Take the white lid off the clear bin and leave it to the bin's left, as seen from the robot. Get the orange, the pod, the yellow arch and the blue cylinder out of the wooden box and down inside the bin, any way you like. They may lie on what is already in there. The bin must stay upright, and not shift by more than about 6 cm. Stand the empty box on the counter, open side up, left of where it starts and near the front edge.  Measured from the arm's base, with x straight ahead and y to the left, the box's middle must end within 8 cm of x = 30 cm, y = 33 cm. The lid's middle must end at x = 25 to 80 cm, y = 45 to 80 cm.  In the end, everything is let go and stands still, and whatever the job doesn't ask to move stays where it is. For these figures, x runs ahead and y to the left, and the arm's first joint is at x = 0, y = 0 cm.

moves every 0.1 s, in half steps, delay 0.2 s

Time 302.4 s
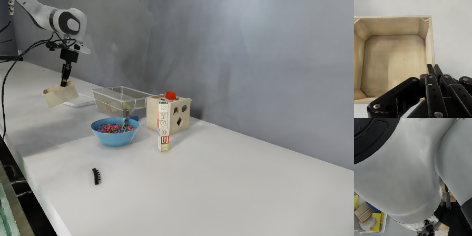C518 R358555507472594480449503586005e357449410

R457586479484500537495
R469576492490502531495
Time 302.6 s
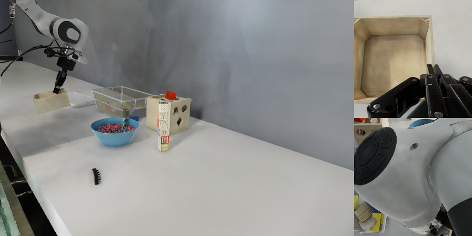C518 R353562503463589475449503586005e357451414

R475554501494502522495
R477536507498500517495
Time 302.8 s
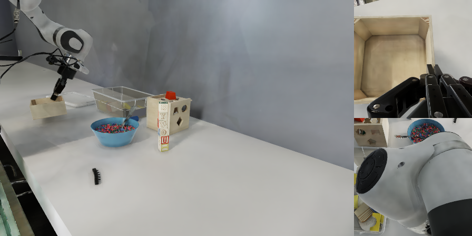C518 R352570501457585471449503586005e356454418

R477516511501500512495
R478504514502502510495
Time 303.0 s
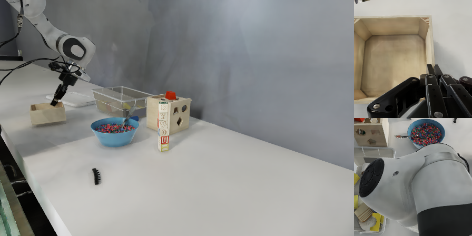C518 R352575500455584469449504586005e356455421

R479500512502502510495
R479500512502502510495
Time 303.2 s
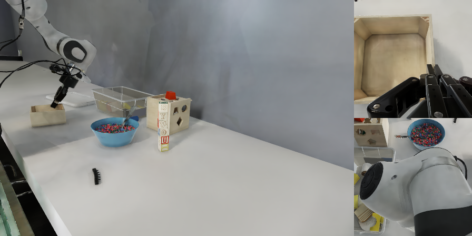C518 R352575500454584469448503586005e356456422

R481500511502502510495
R481500511502502510495
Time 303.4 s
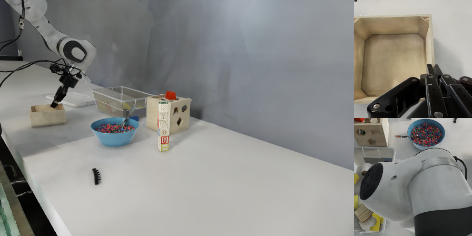C518 R352575500454583469448503586005e356456422

R481500511502502510495
R481500511503502508495
R485500508501502507495
R490500506
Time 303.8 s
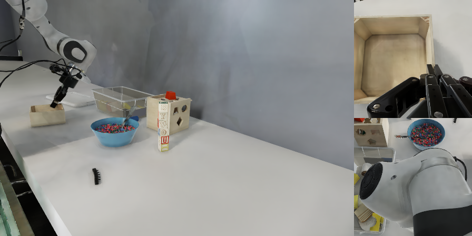C518 R351575501452583470449502586005e356456422

R494500504
hold
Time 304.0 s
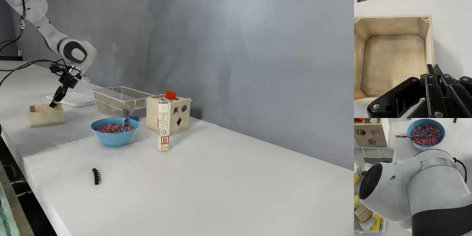C518 R350575501451582470449501586005e356457423

hold
hold
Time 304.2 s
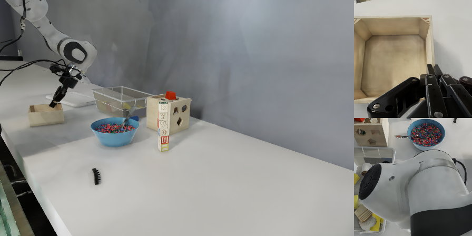C518 R349575501451582471449500586005e356457423

hold
R500500500500500500529
R500500500500500500529
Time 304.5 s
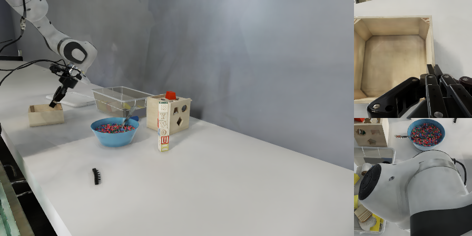C518 R349575502451582471449500586005e356457423

R500500500500500500528
R501500498500500500518
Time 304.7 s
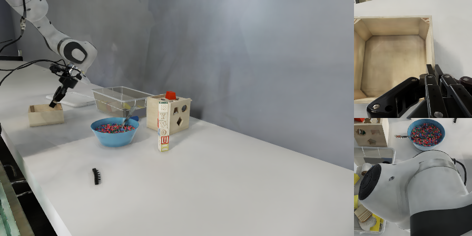C518 R349575502450582470449500586015e356457423

R503498499501500498510
hold
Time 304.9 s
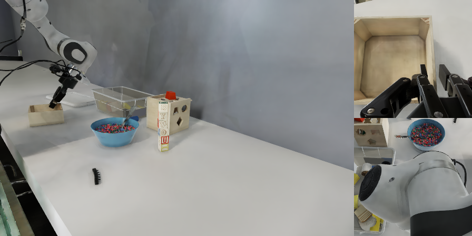C518 R349576501450582470449501586033e356457423

hold
hold
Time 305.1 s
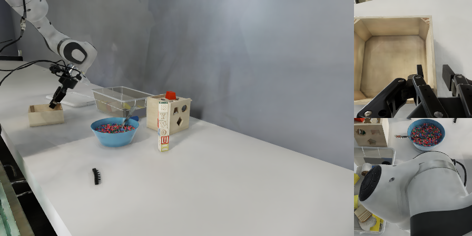C518 R349576501450582470449501586034e356457423

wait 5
R503492499
R503486499
R503468499500500500511
R503450499498500499511
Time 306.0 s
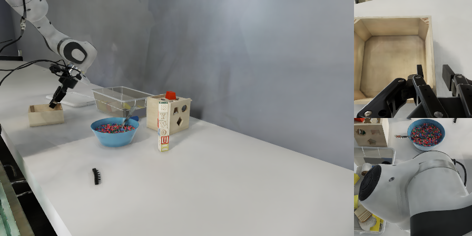C518 R349575502450582471449500586034e356457423

R503424504498500499521
R504404506496500498512
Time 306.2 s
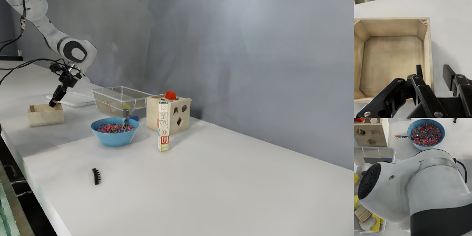C518 R349573503450582472449499586045e357456422

R505388513495500497521
R504378520495500497512
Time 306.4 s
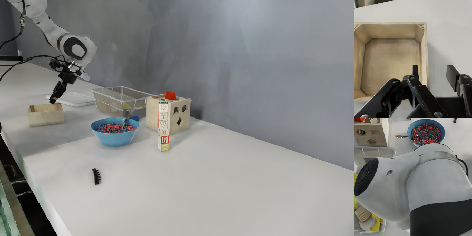C518 R349567504450582472449498586054e357455420

R506376525495500497521
R507378528495500496513
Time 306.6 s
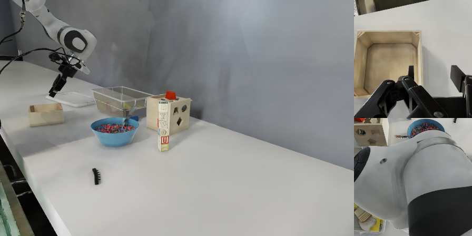C518 R348557506449582473449497586064e358453418

R507390528494500495519
R506400525494500495512
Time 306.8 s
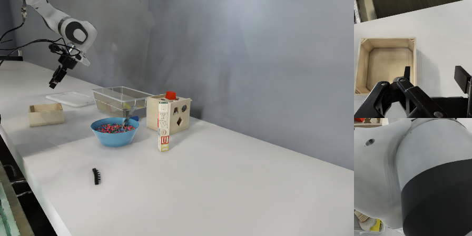C518 R348548508449582473449497586073e359452416

R505428518493500497510
R505452513491500496505
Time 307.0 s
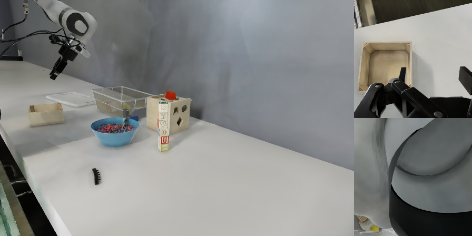C518 R348539511449582474449496586082e359452416

R506478505491500496500
R505496503491498496500
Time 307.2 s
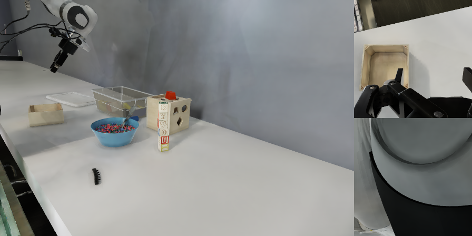C518 R349534512449582474450496586087e359452416

R504508502493498497500
R502512501493498497500
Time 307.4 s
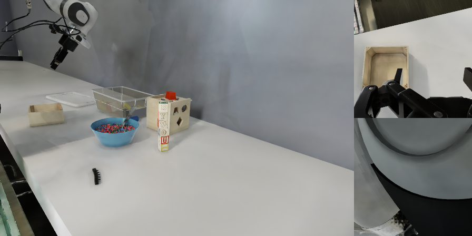C518 R349531512449582474450497586088e360452416

R503512499493498497500
R502510501493498497500
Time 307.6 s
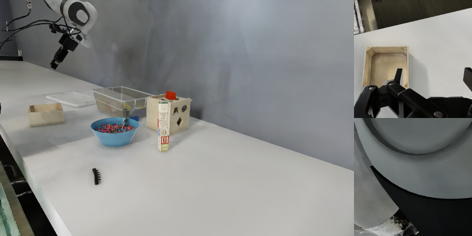C518 R349531512449582473450497586088e360452416

R502506501494500495500
R501504503
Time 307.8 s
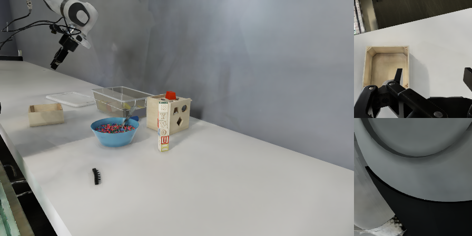C518 R349532512450582472449498586088e359453417

hold
hold
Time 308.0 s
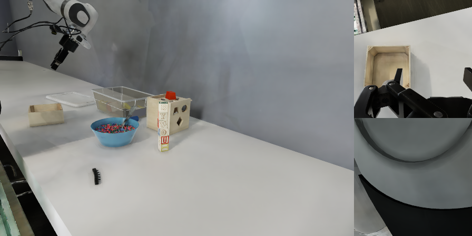C518 R349533512451582471449500586088e359453418

hold
hold
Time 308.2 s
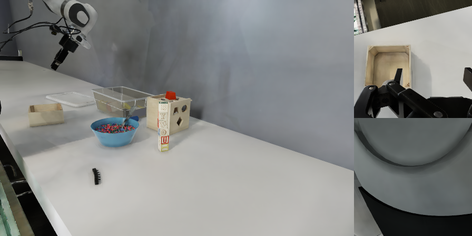C518 R349533512451582470449501586088e359454419

hold
hold
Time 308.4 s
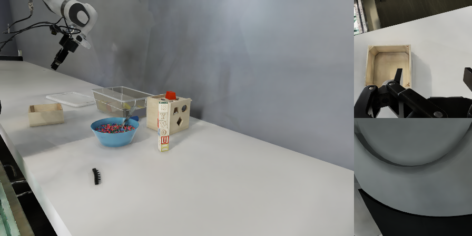C518 R349533513451582470449501586088e359454419

hold
hold
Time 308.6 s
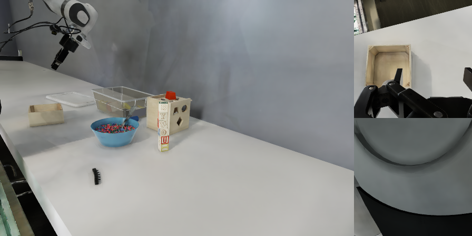C518 R349533513451582470449501586088e359454419

hold
hold
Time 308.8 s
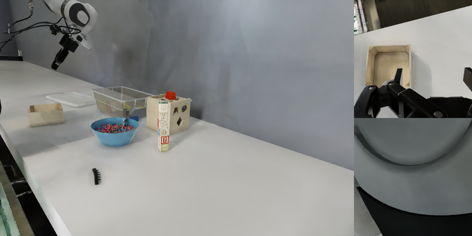C518 R349533513451582470449501586088e359454419

hold
hold
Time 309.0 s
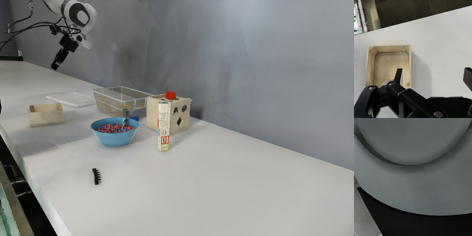C518 R349533513451582470449501586088e359454419

hold
hold
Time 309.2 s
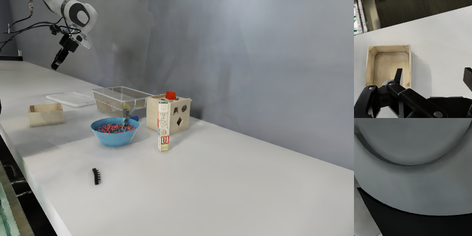C518 R349533513451582470449501586088e359454419

hold
hold
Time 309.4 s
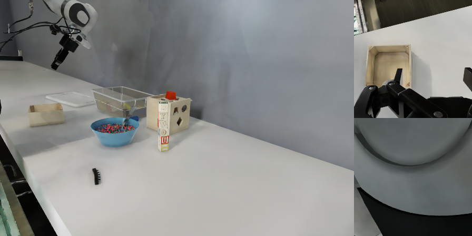C518 R349533513451582470449501586088e359454419

done
